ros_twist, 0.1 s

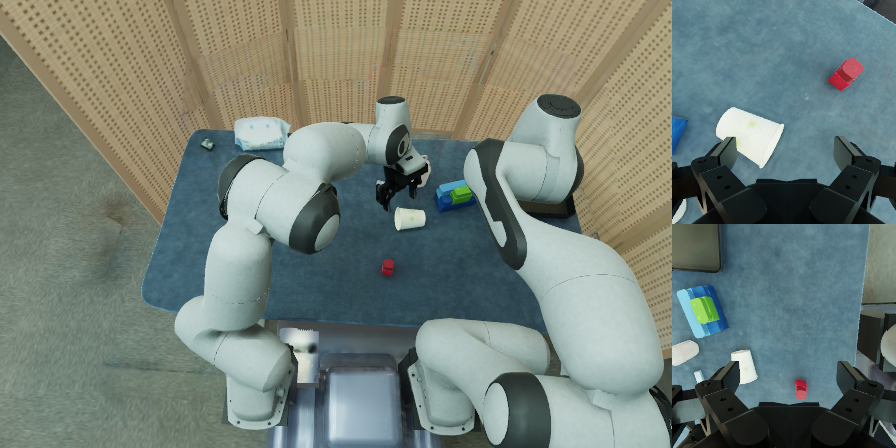R 333 -318 357, 2 -1 -100, -100 1 -2, 85. L 457 -139 155, -32 -18 -93, -55 83 3, 85. Camera -161 37 1158, 47 1 -88, 3 -100 0

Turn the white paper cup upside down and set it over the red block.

right_twist: {linear: {x: 0.000, y: 0.000, z: 0.000}, angular: {x: 0.00, y: 0.00, z: 0.00}}
right_gripper: {position: 0.085}
left_twist: {linear: {x: 0.001, y: 0.015, z: -0.007}, angular: {x: 0.13, y: -0.26, z: -0.64}}
left_gripper: {position: 0.085}
